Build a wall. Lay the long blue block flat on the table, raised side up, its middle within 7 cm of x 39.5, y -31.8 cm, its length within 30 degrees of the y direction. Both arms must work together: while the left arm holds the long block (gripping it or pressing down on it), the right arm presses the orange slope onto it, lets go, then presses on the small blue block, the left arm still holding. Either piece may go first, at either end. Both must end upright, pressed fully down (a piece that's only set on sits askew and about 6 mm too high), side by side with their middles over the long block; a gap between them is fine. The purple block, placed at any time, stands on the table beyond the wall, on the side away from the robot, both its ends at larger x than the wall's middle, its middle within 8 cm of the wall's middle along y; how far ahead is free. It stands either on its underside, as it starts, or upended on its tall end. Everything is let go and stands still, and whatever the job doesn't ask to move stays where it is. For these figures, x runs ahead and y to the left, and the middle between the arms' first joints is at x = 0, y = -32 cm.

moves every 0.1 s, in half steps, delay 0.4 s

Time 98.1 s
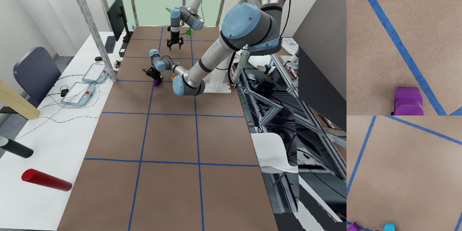C555 R503693574500600500595500530088 L461747525500600500418500558032

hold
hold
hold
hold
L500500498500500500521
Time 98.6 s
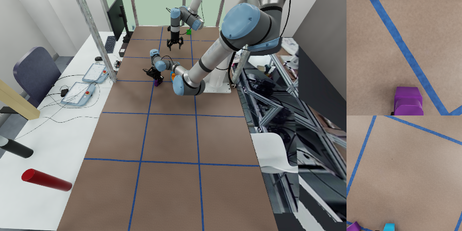C555 R503693574500600500595500530088 L461748525500600500418500558032

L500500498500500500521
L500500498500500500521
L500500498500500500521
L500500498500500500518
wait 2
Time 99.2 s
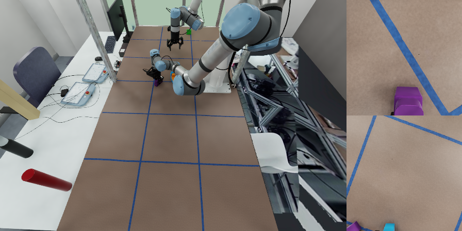C555 R503693574500600500595500530088 L461748525500600500418500558033

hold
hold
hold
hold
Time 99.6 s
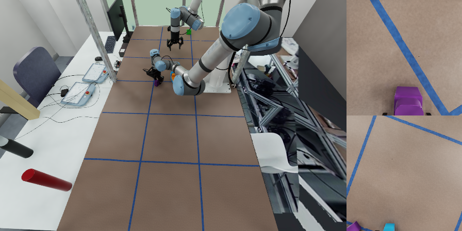C555 R503693574500600500595500530088 L461748525500600500418500558053

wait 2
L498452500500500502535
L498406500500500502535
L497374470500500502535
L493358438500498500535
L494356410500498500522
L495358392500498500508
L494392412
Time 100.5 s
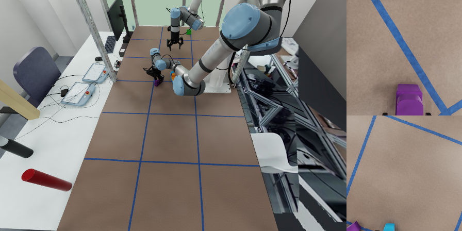C555 R503693574500600500595500530088 L462743525500600500419500558059

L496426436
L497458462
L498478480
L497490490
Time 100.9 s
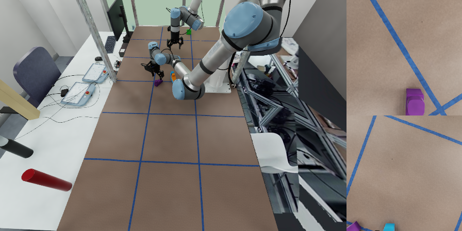C555 R503693574500600500595500530088 L461727517500600500418500558087

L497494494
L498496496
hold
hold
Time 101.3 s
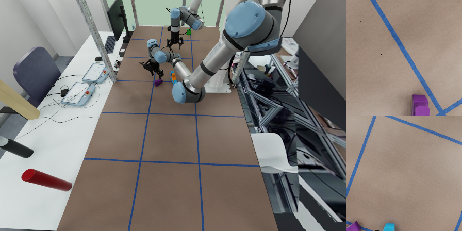C555 R503693574500600500595500530088 L461720511500600500418500557087

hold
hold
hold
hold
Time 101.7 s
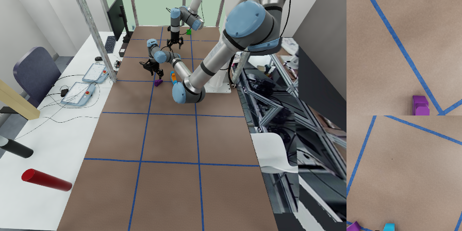C555 R503693574500600500595500530088 L461719510500600500418500557087

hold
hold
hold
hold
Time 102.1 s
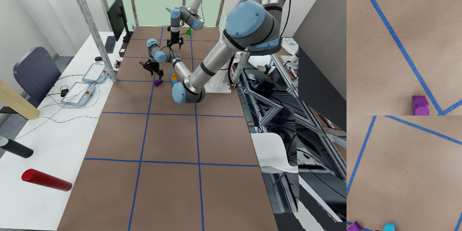C555 R503693574500600500595500530088 L461719510500600500418500557087

hold
hold
hold
hold
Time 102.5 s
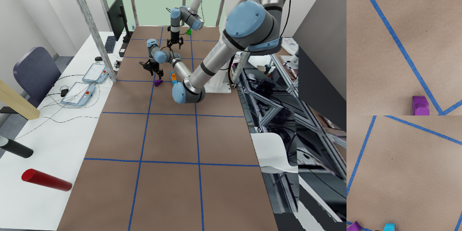C555 R503693574500600500595500530088 L461719510500600500418500557087

hold
hold
hold
hold
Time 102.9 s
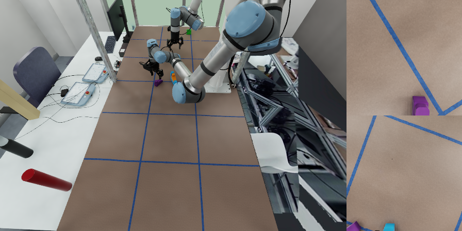C555 R503693574500600500595500530088 L461719510500600500418500557087

done
